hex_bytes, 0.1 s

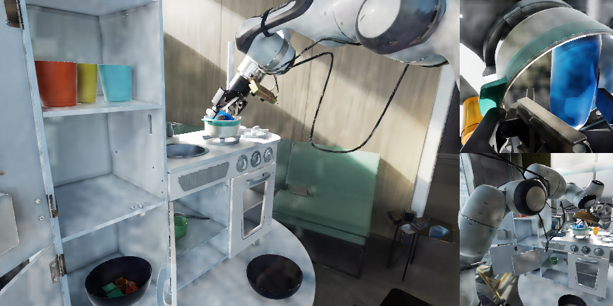R -32 143 953, -54 84 7, -58 -31 -75, 68. Camera 672, 1 27 96, 100 -4 0

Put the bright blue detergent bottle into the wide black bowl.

7FC7FE7F8800800800B11
